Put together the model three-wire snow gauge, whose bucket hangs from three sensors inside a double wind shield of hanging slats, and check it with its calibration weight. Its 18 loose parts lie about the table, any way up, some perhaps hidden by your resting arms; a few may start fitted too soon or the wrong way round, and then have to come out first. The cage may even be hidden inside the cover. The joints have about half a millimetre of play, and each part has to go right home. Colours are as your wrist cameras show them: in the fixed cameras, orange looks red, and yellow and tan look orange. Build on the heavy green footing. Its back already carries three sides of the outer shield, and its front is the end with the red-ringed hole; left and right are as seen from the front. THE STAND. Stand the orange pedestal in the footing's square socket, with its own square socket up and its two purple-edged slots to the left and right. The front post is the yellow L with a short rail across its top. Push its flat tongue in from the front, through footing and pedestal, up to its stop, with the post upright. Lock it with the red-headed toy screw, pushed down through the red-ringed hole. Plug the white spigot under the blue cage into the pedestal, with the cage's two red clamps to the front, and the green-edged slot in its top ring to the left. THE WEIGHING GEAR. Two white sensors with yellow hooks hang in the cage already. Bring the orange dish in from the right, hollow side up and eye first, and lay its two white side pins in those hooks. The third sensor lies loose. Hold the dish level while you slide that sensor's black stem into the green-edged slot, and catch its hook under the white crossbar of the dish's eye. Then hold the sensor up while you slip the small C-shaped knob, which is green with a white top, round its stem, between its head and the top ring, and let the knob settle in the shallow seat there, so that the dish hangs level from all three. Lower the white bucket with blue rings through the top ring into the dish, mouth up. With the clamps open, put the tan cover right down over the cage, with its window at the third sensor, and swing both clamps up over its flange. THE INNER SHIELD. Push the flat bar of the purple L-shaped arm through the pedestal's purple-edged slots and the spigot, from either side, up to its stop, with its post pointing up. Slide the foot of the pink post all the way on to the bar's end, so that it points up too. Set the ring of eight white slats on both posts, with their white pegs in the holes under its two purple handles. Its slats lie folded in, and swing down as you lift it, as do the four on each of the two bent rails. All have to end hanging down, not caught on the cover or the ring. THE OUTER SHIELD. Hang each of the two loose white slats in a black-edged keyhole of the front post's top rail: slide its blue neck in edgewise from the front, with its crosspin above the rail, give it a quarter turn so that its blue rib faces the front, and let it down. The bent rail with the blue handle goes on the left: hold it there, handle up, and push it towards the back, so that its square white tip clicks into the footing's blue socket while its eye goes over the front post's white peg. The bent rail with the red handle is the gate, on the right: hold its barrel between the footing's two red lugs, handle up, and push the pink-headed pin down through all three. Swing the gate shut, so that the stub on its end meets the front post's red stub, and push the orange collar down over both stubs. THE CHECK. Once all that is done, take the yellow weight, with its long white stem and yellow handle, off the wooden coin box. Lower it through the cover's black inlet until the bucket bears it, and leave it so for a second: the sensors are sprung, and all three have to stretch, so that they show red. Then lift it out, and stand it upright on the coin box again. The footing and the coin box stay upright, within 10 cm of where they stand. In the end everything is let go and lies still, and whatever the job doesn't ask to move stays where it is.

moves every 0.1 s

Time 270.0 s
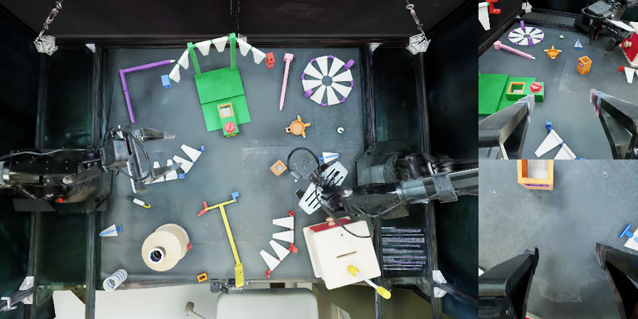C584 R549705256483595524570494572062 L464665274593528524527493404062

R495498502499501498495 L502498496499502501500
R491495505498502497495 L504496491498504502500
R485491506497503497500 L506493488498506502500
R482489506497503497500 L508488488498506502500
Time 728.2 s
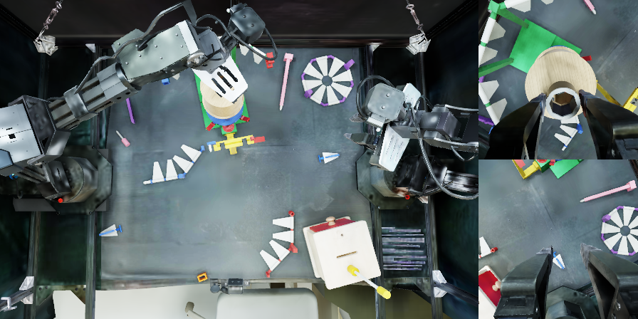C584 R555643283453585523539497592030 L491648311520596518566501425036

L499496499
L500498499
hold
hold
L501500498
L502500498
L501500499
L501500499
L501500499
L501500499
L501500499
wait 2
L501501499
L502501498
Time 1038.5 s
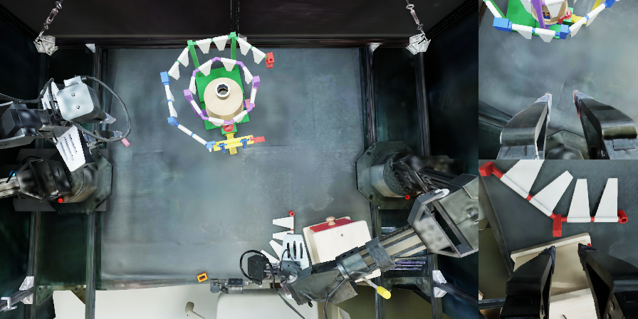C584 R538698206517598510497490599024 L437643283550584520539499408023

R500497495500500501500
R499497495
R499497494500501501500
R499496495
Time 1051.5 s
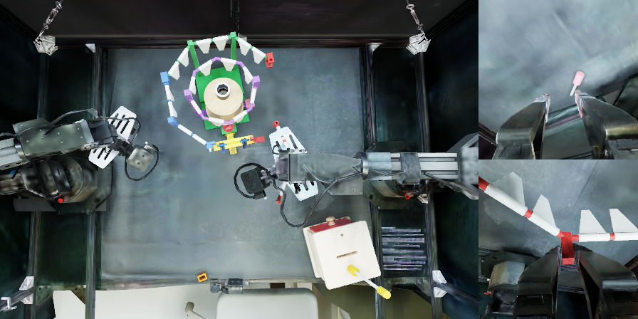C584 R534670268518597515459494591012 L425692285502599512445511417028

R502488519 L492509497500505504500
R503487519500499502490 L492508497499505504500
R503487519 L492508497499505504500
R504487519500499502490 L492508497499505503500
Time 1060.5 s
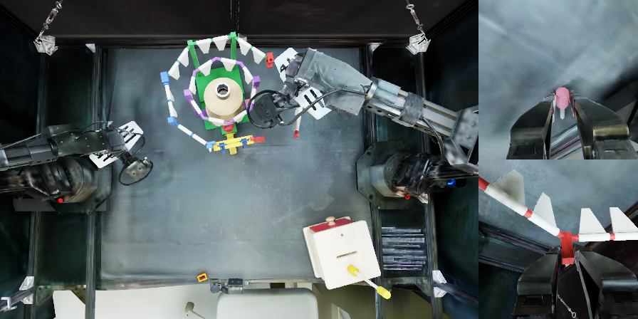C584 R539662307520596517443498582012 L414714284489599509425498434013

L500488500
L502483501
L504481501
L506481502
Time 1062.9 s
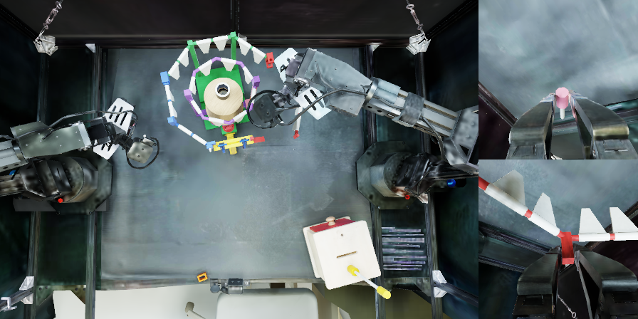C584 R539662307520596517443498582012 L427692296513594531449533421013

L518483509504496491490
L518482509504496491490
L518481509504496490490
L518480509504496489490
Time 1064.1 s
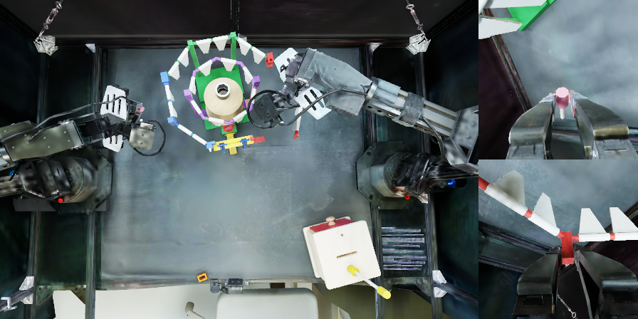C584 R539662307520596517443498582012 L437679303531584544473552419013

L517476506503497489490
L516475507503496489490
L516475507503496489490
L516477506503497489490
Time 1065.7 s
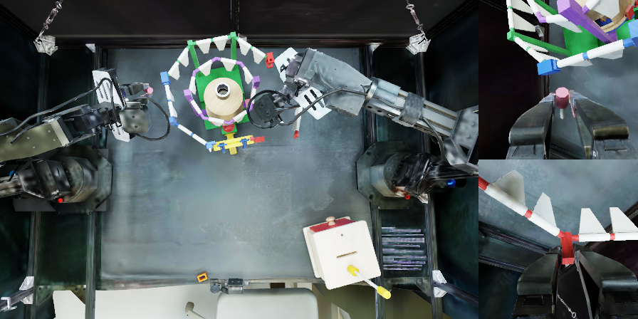C584 R539662307520596517443498582012 L448660309551565556507562422013

L515478506502498491490
L517478507502498491490
L518478507502499490490
L518478508502499490490
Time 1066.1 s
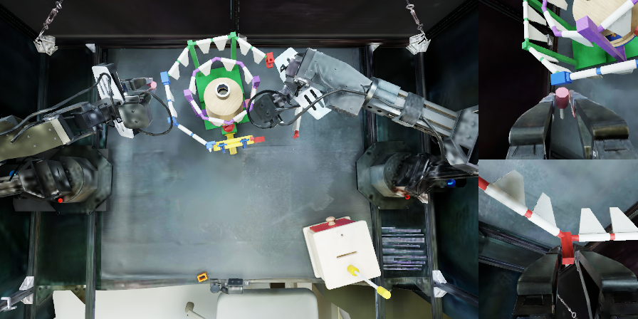C584 R539662307520596517443498582012 L451656311555560558513562423013

L518478508502498490490
L517478509501498490490
L515479508501499492490
L516480508501499492490
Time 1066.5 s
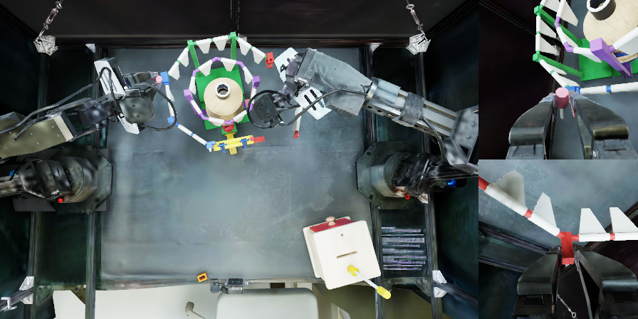C584 R539662307520596517443498582012 L455652313559556559519561423013

L517481509501498492490
L518481509501498491490
L518480509501499491490
L518480509501499491490
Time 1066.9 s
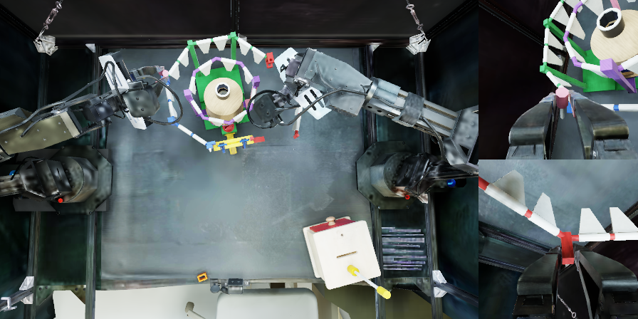C584 R539662307520596517443498582012 L459649315561551560525560424013

L518480510501499491490
L518480510502499492490
L517480509501499492490
L518481508501500492490
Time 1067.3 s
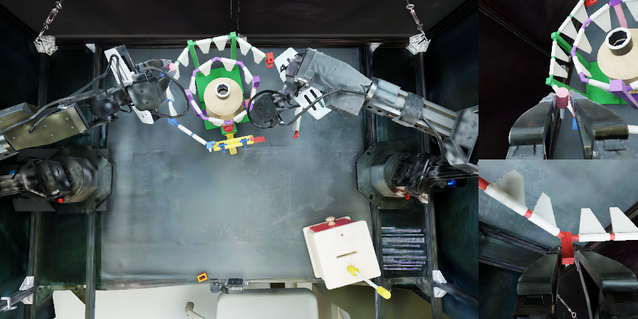C584 R539662307520596517443498582012 L464646318564547561529558424013

L519481508501500491490
L519481508500500491490
L519481508500500492490
L518481509500500492490
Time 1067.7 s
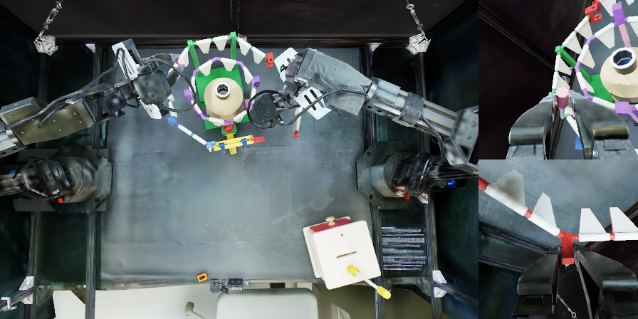C584 R539662307520596517443498582012 L469644320567543560533556424013

L519481508500500491490
L519481508500500491490
L519481508501500491490
L518481507500501492490
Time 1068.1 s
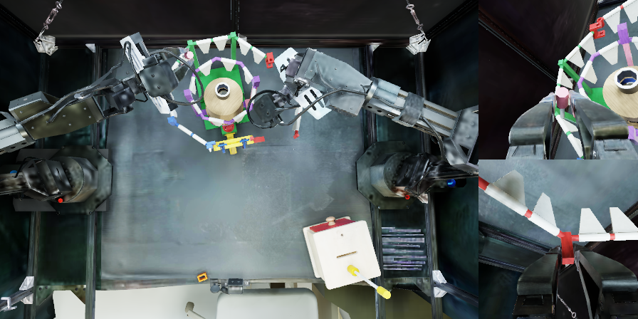C584 R539662307520596517443498582012 L474642322570539560537552423013

L519482507500502492490
L519483507500502492490
L520482506500502491490
L519482506499501491490
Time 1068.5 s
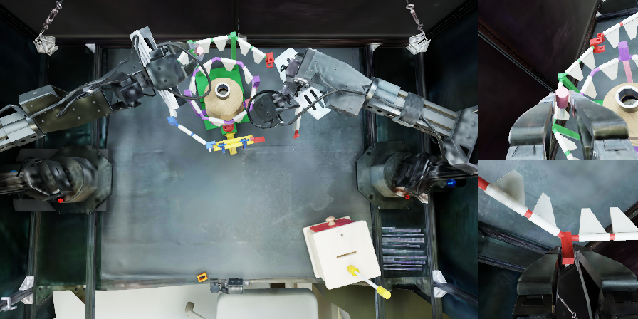C584 R539662307520596517443498582012 L480640324574535558539549422013

L519482506499501492490
L519482507499502492490
L518482506500502492490
L518483506499502492490
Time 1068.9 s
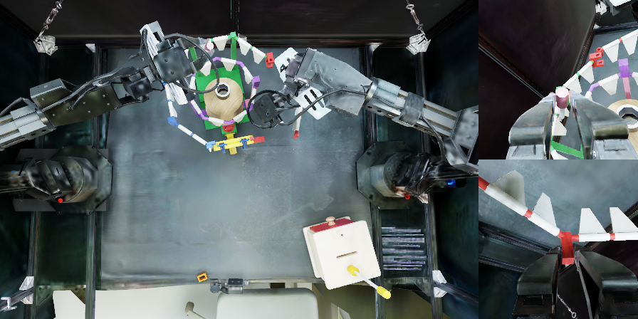C584 R539662307520596517443498582012 L485638325577532556540544420013

L519484505499502492490
L519484505498503492490
L519484504498503492490
L519484504498503492490
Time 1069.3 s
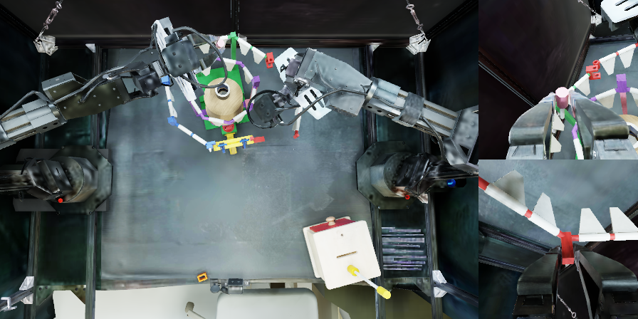C584 R539662307520596517443498582012 L490638326580529553540540417013

L520484504498503492490
L520483505498503492490
L514484504499502493490
L513485504498502494490
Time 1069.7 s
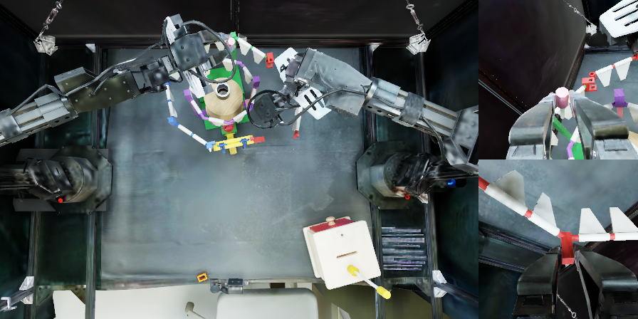C584 R539662307520596517443498582012 L496638327583527549539534415013

L516486503497503494490
L519487503497504493490
L519487502496505494490
L519487503497506494490
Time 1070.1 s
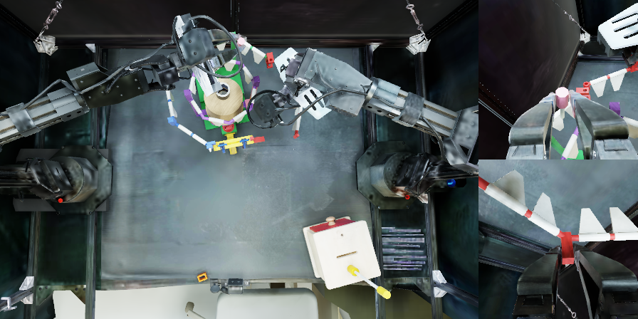C584 R539662307520596517443498582012 L502639328586524545539525411013

L519487503498506495490
L515486503501505497490
L514488502500505497490
L515490502498505496490
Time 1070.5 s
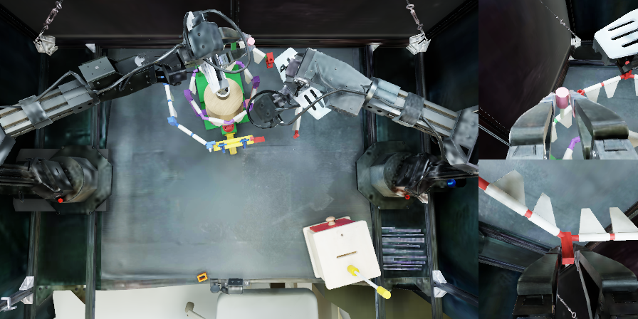C584 R539662307520596517443498582012 L507640328589525538534521408013

L515492502497504495490
L515491502496504495490
L514490501496503495490
L513488502497503495490
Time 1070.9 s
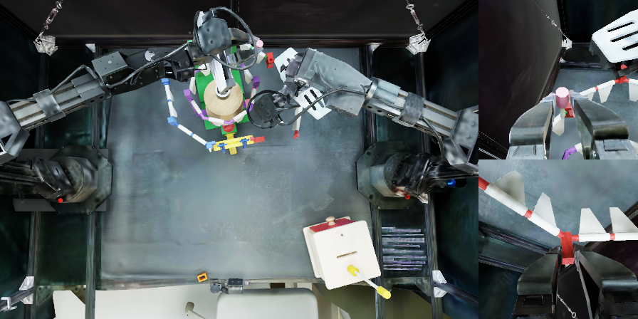C584 R539662307520596517443498582012 L511643329591525533530515406013

L512488502498503496490
L508487503499502496490
L506486502499502496490
L506488502498501496490
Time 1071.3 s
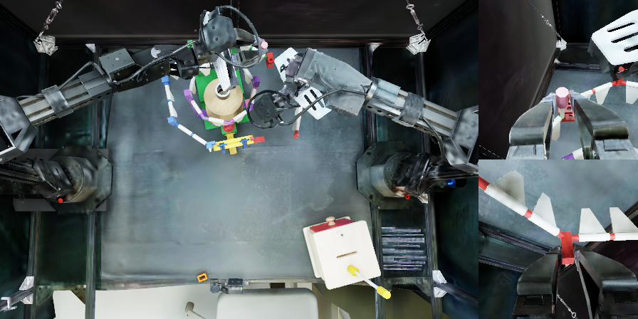C584 R539662307520596517443498582012 L514645329592525529527511404013

L507488502498502497490
L507488501498502497490
L506487502499502497490
L506486502499501496490
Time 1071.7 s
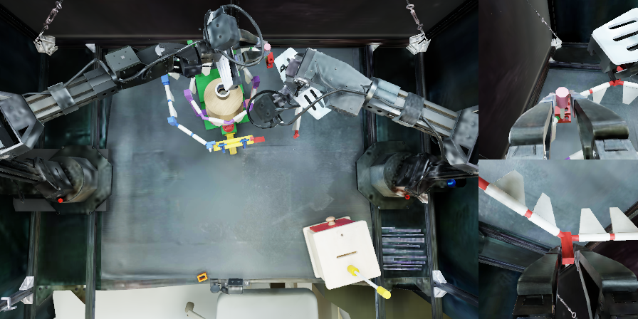C584 R539662307520596517443498582012 L516647329593526526525508403013

L506486502499501496490
L505485502499501496490
L505485502499501497490
L505485502499501497490
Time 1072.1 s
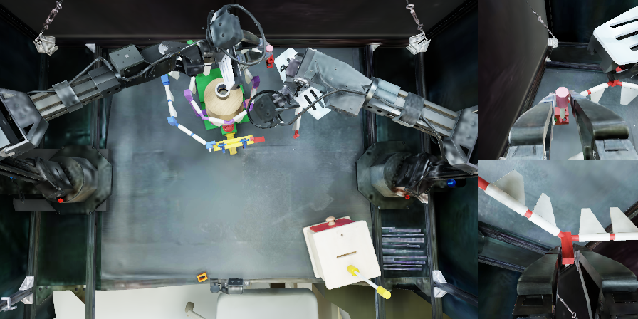C584 R539662307520596517443498582012 L517648328593527523523505403013

L505485502500501496490
L505485502500501496490
L505486503500501497490
L505485503500501497490
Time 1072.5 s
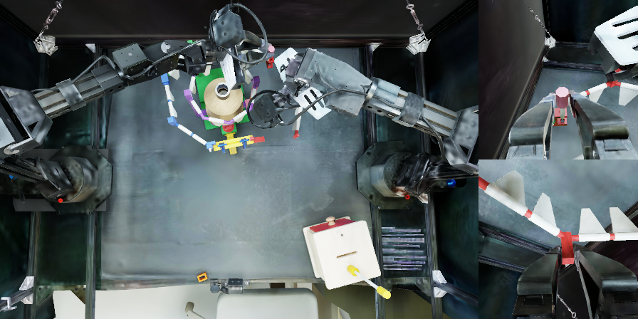C584 R539662307520596517443498582012 L518649329594527521522503402013

L505487503499501497490
L506488502499501497490
L506488501500501497490
L504487501501500497490
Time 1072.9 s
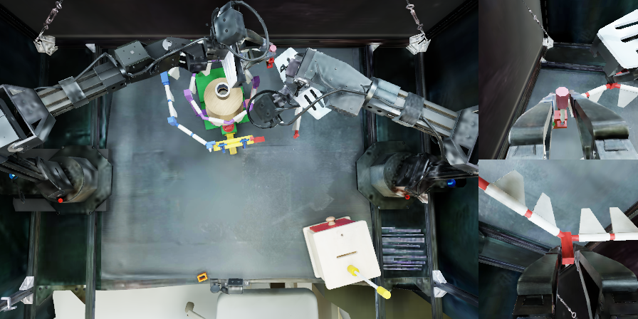C584 R539662307520596517443498582012 L519649329594527520520501402013

L503488500
L503488500
L503488500
L503488499
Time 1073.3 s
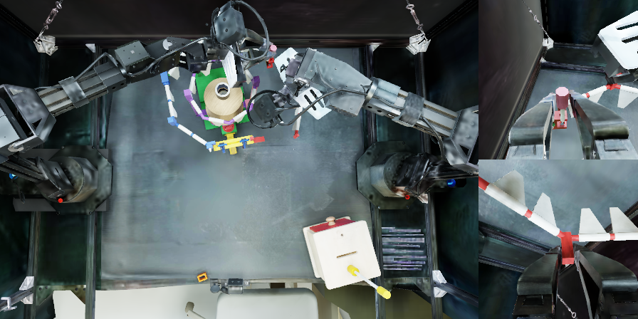C584 R539662307520596517443498582012 L519649329594527520521500402013

L503488500
L502491500
L501493499
L500495499
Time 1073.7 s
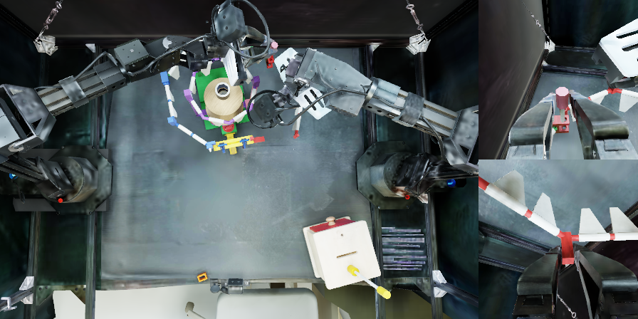C584 R539662307520596517443498582012 L519647330595525521521501402013

L500497499
L500497499
L500497499
L500497499
L500497499
L500497499
L500497499
L500498500
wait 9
R499501500
R497500500500500499490
R496500499
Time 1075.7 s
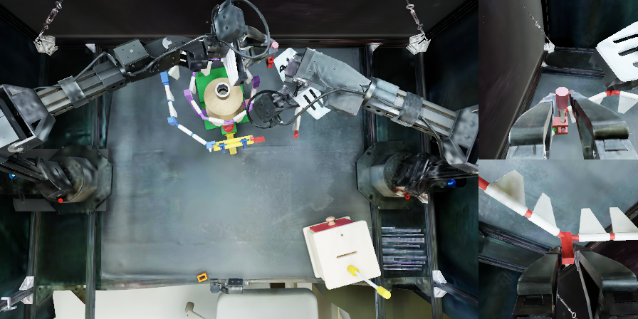C584 R539663307521596517443498582012 L520646329595525521521501402013

R495499499501500499490
R494498499
R495498498
R497499498
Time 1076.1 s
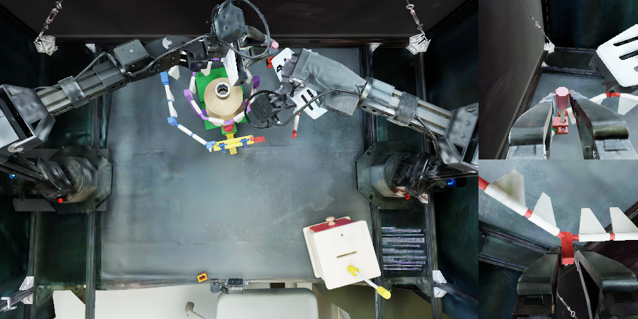C584 R538662307522596517443498582012 L520646329595525521521501402013

R497499498
R498499499
R498499499
R498499499
R498499499
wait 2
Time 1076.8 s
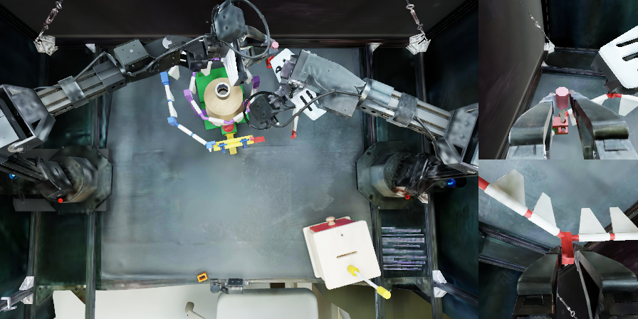C584 R537662307522596518443498582012 L520646329595525521521501402013

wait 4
R498500500
R497500500500501499490
R497499499
R497499499
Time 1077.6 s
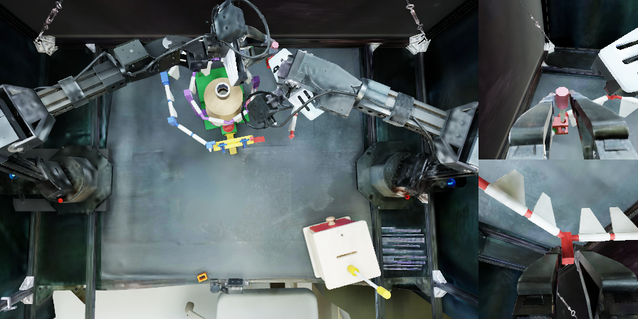C584 R536662307523596517444498583012 L520646329595525521521501402013

R496499499
R496500499
R497500499
R498501498
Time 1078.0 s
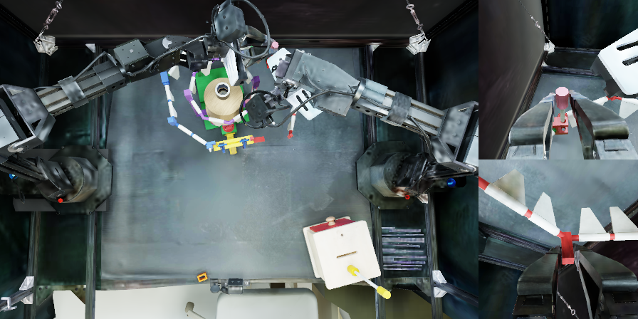C584 R536662307523596518444498583012 L520646329595525521521501402013

R499500498
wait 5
R498500499
R496501499
R496501499
R496500500
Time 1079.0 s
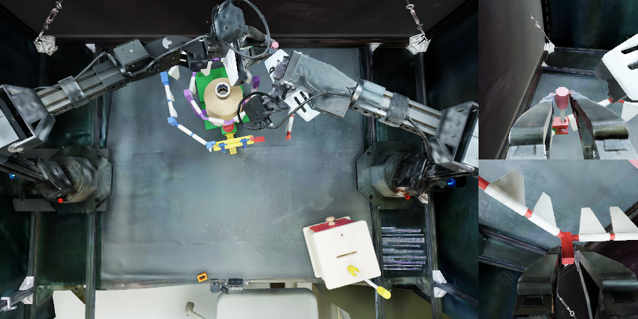C584 R534662306522596517444498583012 L520646329595525521521501402013

R496500500
R496501500
hold
hold
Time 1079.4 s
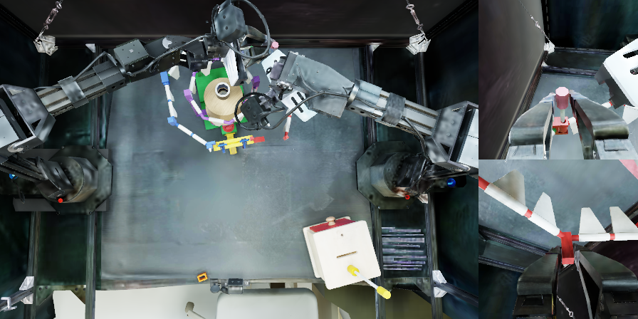C584 R533662306522596517444498583012 L520646329595525521521501402013

hold
hold
R501500500
R502501500
R502501500
R502500500
R502500500
R502500500
hold
R502500500
R502500500
R502501500
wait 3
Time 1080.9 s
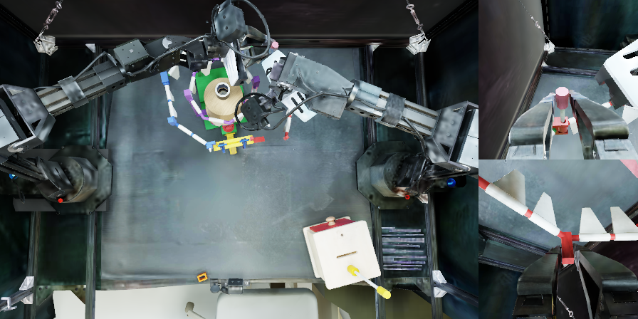C584 R533662306523596518444498583012 L520646329595525521521501402013

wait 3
L500501500500500497490
L500503499501501495490
L500507499500501494490
L499511500499500494490
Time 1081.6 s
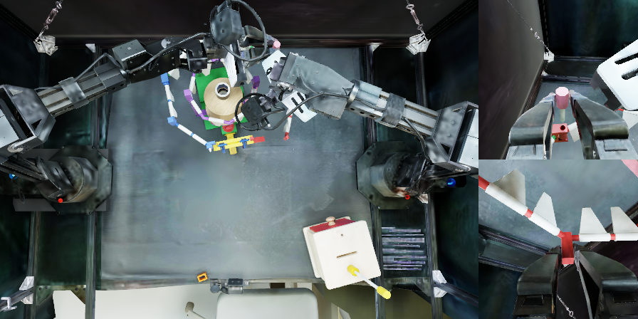C584 R533662306523596518444498583012 L520644329597517520519504402013

L499514501497499497490
L498516502496499500490
L498515502497500501490
L499517502
